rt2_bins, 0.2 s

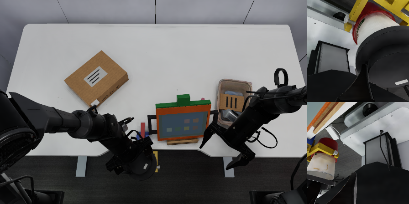R 141 -181 139, -43 41 -80, -63 -77 -6, 90. L 119 51 121, -23 -34 -91, 52 -84 19, 65. Camera 10 -2 857, 39 2 -92, 1 -100 -1

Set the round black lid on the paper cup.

0 128 128 128 128 128 128 24 127 125 127 133 129 128 100
